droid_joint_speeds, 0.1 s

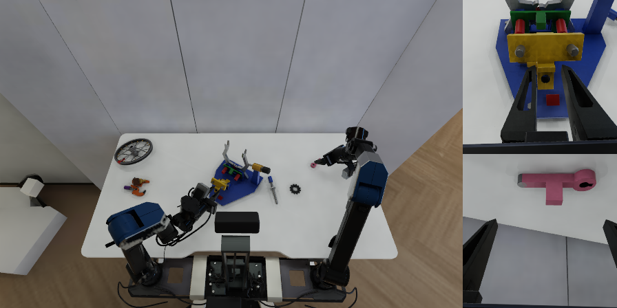R joints -15 129 -99 38 24 136, 464 -390 65, 45 29 -84, -55 84 0, 96. L joints -49 102 -12 -72 16 -6, 276 85 94, 80 -51 -31, -53 -85 2, 26. Camera -139 4 951, 57 2 -82, 2 -100 -1

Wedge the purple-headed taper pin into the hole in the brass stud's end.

[0.00, 0.00, 0.00, 0.00, 0.00, 0.00, 0.00, -0.03, -0.09, 0.03, 0.07, 0.02, -0.01, 0.72]
